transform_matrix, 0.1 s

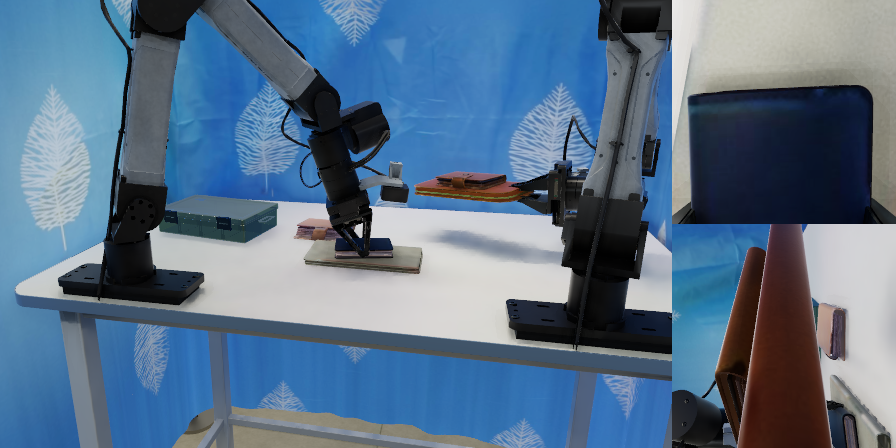R 317 -237 103, 31 95 -7, -3 -7 -100, 13. L 201 8 30, 8 -32 -94, -98 -22 0, 57. Camera -656 -136 320, 94 21 -28, 22 -98 0
right matrix: 0.951 -0.030 0.307 0.317 -0.308 -0.066 0.949 -0.237 -0.009 -0.997 -0.072 0.103; gripper: 0.013
left matrix: 0.203 -0.976 0.075 0.201 -0.922 -0.217 -0.320 0.008 0.329 -0.004 -0.944 0.030; gripper: 0.057

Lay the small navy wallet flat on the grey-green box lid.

right matrix: 0.951 -0.030 0.307 0.317 -0.308 -0.065 0.949 -0.237 -0.009 -0.997 -0.072 0.103; gripper: 0.000
left matrix: 0.174 -0.975 0.141 0.209 -0.892 -0.217 -0.398 0.013 0.418 -0.056 -0.907 0.072; gripper: 0.039
